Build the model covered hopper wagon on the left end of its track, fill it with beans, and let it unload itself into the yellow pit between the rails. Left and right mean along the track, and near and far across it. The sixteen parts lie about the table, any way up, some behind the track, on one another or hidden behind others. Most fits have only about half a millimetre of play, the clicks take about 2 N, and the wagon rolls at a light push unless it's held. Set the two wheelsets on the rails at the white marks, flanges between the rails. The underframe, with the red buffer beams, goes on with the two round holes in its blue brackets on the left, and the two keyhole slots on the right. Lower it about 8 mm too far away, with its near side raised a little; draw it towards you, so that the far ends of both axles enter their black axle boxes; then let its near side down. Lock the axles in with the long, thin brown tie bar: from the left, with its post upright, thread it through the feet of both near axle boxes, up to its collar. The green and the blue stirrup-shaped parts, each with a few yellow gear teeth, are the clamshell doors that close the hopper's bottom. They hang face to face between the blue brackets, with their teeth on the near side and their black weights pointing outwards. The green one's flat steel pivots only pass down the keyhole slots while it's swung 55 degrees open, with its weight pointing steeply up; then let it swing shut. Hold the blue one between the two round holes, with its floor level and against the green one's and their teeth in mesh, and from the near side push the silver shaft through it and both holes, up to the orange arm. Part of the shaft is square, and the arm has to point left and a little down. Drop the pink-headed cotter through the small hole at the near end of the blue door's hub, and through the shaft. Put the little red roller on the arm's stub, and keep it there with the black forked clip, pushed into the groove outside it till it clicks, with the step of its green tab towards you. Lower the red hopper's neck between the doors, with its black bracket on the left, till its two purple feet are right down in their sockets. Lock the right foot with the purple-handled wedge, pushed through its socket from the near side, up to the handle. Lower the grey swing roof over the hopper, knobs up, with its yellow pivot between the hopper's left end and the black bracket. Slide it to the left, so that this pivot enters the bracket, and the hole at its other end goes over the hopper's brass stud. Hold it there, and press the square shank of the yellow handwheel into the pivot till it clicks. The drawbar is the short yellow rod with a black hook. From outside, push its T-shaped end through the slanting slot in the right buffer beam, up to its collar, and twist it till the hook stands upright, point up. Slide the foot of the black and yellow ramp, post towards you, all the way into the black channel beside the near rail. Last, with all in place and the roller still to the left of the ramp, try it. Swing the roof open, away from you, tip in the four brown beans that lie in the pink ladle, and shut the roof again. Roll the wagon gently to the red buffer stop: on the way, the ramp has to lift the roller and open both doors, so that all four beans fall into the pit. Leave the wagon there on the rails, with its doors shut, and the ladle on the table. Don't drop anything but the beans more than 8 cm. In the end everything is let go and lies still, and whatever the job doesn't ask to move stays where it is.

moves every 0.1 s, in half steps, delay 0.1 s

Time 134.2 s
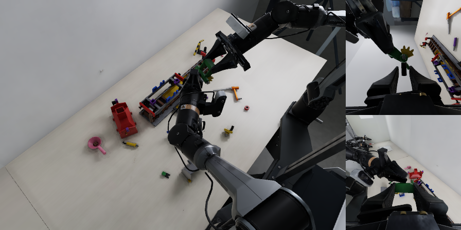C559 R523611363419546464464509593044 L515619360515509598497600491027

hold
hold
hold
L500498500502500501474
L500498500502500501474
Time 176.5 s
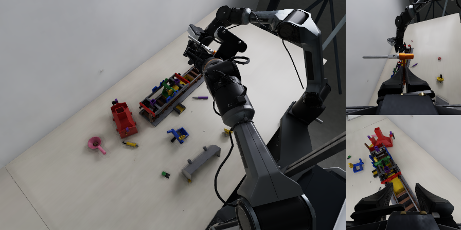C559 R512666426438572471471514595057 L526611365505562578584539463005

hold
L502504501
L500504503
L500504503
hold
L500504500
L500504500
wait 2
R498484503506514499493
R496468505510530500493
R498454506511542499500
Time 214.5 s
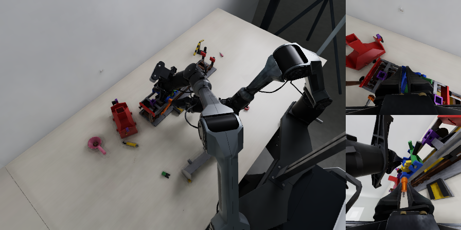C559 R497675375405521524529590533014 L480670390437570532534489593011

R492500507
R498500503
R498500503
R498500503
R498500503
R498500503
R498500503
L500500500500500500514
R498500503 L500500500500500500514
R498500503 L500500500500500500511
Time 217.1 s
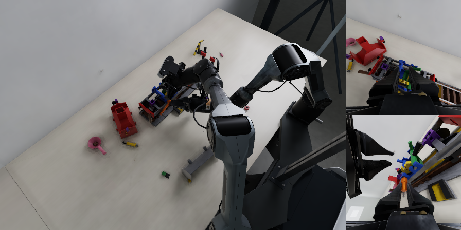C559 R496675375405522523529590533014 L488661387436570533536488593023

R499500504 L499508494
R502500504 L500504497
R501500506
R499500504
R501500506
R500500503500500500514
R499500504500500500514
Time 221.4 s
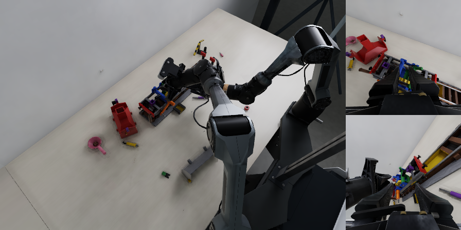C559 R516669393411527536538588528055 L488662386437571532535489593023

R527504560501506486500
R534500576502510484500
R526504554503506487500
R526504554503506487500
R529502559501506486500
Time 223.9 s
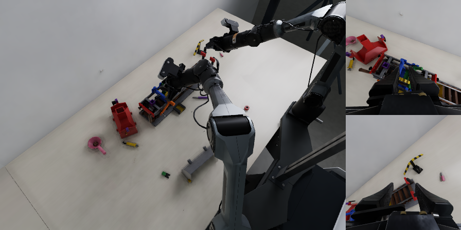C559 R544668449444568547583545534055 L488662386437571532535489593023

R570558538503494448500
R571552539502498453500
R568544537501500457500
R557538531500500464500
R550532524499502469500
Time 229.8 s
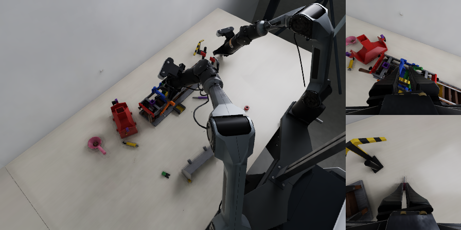C559 R562691466479587545592502538007 L488662386437571532535489593023

R501422496
R502446494
R503470493
R503488493
R503494493
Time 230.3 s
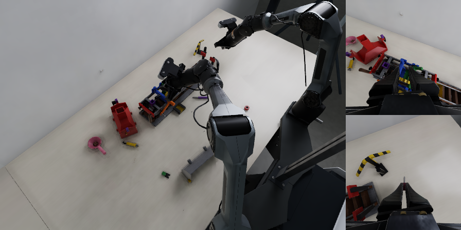C559 R562682466479587545593502538007 L488662386437571532535489593023

R502492494
R502492494
R501494496
R500494497
hold
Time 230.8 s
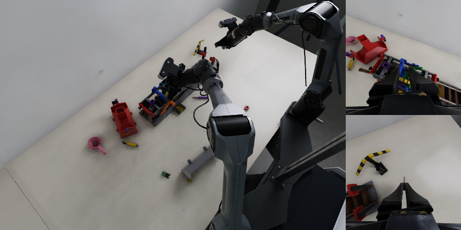C559 R562681466480587545593502537007 L488662386437571532535489593023

hold
hold
hold
R483490496508486496493 L494498495508494486500
R467480494515472494493 L488496490516490474500
R456476488518462487493 L484494485520486465500
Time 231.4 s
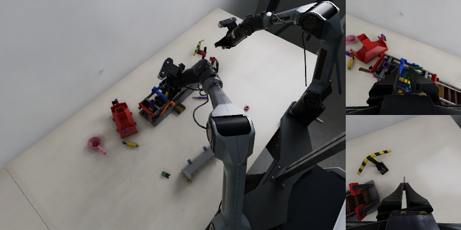C559 R560680465479586546591499542008 L487662385439573532531485594023

R452474487520456485493 L484494485523484462500
R450476486519456482493 L488496486521484461500
R453478485518458481493 L492498488521486461500
R455480482519458479493 L492498488520486462500
R458482479517458478493 L492498488523486462500
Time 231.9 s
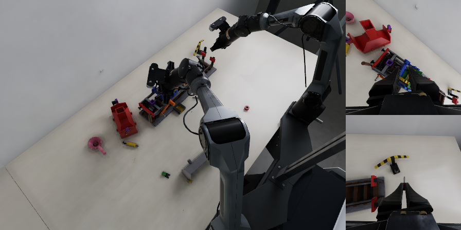C559 R551675462475584549576486564008 L484660382454581535512467593023

R459486478519460477493 L492496488523486462500
R458484479519460477493 L492496488523486462500
R459486478519460477493 L490494490523486462500
R459490478519460477493 L489494488523484462500
R462494474519460477493 L489492488523484462500
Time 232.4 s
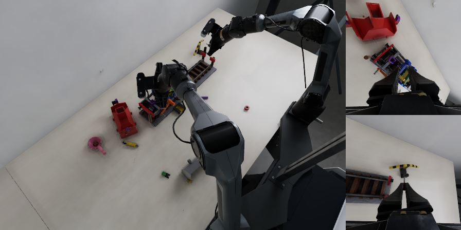C559 R541671456472581551552468579008 L481659378472586542489453588023

R462496474519460477493 L489492488523484462500
R463498473519462477493 L489492488524484463500
R461498472520462475493 L488492490524484463500
R461500472520462475493 L489492488524484463500
R461500472518462474493 L489492488522484463500
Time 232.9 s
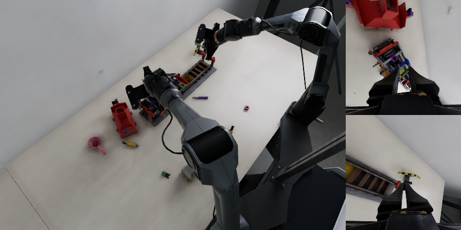C559 R532667450468578553523452585008 L478658375489585552464448578023

R464500471520462475493 L489492488522484463500
R465500470520462475493 L487492487523482462500
R464502468521462473493 L488492486523482462500
R464502468521464473493 L490492484523484462500
R465502467523464475493 L491492485523484462500
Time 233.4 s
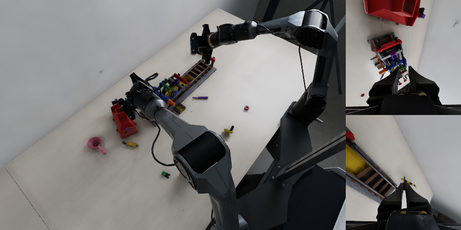C559 R523665442465576555489439578008 L474656371504576565438450561023

R466502465523464475493 L491492485523484462500
R466502465523464475493 L491492485521484461500
R466502465523464475493 L491490485521484461500
R468504464523464475493 L490490484521484461500
R469504462523464475493 L491494485521484461500
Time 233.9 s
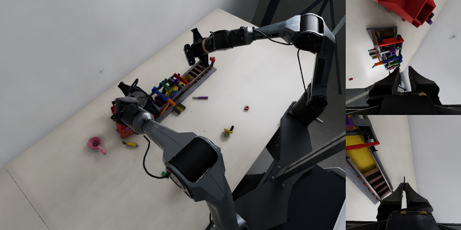C559 R515663433461573556460432561008 L471654368512563577420461545023

R469504462524464476493 L491494485521484461500
R468504459526466474493 L491496485522484459500
R468504459526466474493 L490498484522484459500
R470504461526466474493 L488500486522484459500
R473504460526466474493 L488502486521482458500
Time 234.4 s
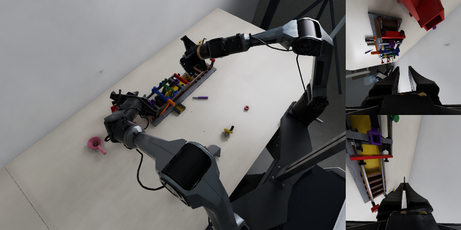C559 R508662423457570557437431537008 L468651365516547587407478529023

R473504460527466476493 L488502486521482458500
R473504458527466476493 L487502484521482458500
R474504456527466476493 L487502484521484458500
R474506456529468477493 L493504489515490471500
R474506456530468475493 L498506496509494482500
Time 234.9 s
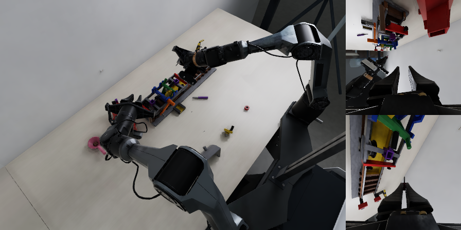C559 R503660413453566558422438507008 L465650362514531594401499515023

R475506454530468475493 L501508498505498491500
R478506454530468475493 L503510500502500494500
R478506454530468475493 L503512500
R478506454530468478493 L503512500
R479508453532468477493 L503512500
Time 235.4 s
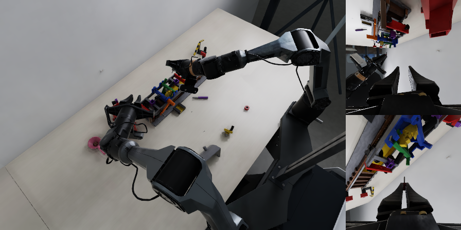C559 R498660403449563559416450480008 L465650362514529595401501514023

R480508451532468477493 L501506498
R482508449532470477493
R482508449533470478493
R482508449533470478493
R483508451533470478493
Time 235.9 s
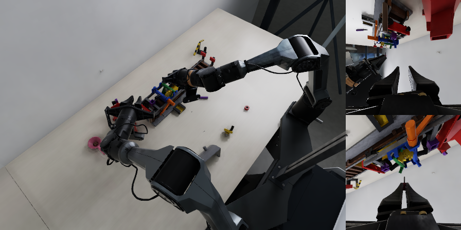C559 R494660392443559558418468453008 L465651361515528595401503514023

R484512449534470476493
R487516449535472479493
R492516468525480484493
R494520475521484486493
R496524479520486488493
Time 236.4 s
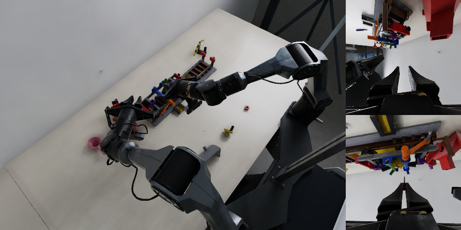C559 R492660381438555557427488433008 L465651361515528595401503514023

R495528481520486488493
R498526486516490490493
R500528490512494492493
R501530498508496493493
R502534501508498493493
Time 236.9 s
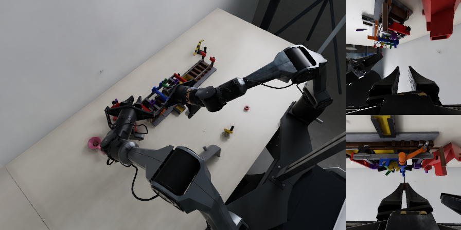C559 R491662377436553556432497427008 L465651361515528595401503514023

R503536502507498495493
R504538501505498494493
R504536501504498495493
R503532500
R503526500
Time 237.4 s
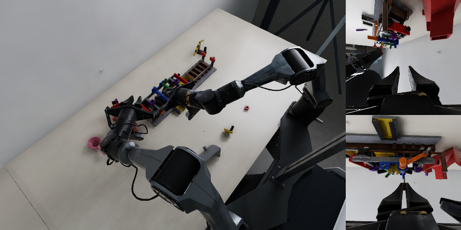C559 R491665377437552557433500426008 L465651361515528595401503514023

R503524500
R503522500
R503522500
R503522500
R502518501
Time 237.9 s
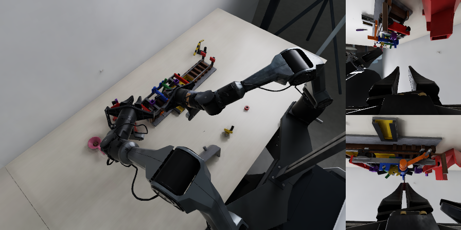C559 R491667377437552558433501426008 L465651361515528595401503514023

R500512500
R498504499
hold
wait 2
R502500501502500504493
R503500502503500505493
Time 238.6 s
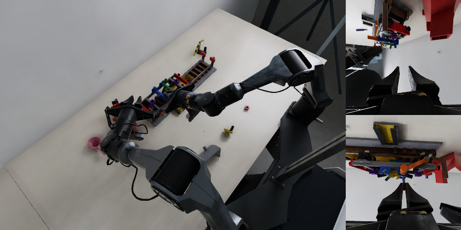C559 R491668377437552557433501425008 L465651361515528595401503514023

R503500502503500505493
hold
R500496500
R500496500
hold
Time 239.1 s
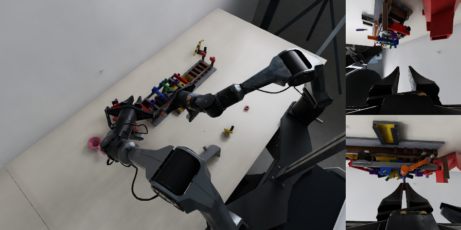C559 R491669378436550558434501425008 L465651361515528595401503514023

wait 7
R502500504
R501504506500500503493
R501508506
R499510502
R498514499
R498518499
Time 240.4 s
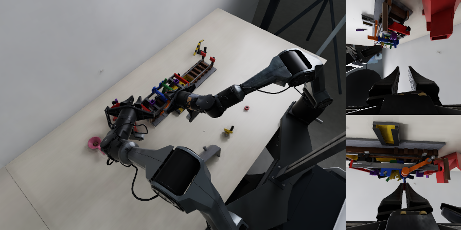C559 R492669378435549558433500425008 L465651361515528595401503514023

R500518500
R500516500
R500514500
R498512499
R498512499
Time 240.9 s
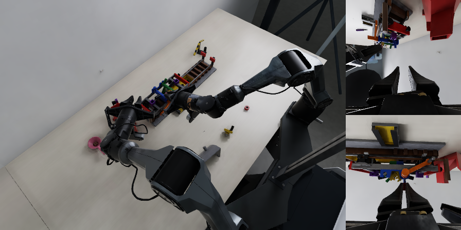C559 R492670378435548558434500425008 L465651361515528595401503514023

R498512499
R500510500
R498510499
R498508499
R498504499
hold
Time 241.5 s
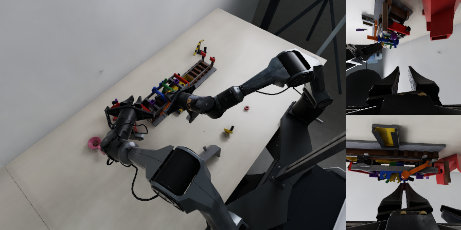C559 R492671378435549558434501425008 L465651361515528595401503514023

hold
hold
hold
R500498500499500502514
R500498500500502500514
R500498500500502500510
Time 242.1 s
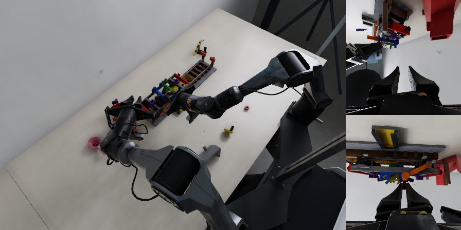C559 R491672378435549558434501425015 L465651361515528595401503514023

R500496503
R502496504
R502496504
R508492496
R514490488
R524484483
R529478480
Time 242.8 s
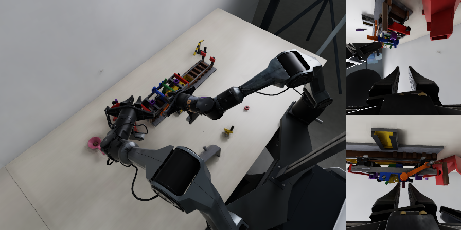C559 R492672376435549558434501425020 L465651361515528595401503514023

R528476484
R524476489
R522480492
R521482493
R519482495
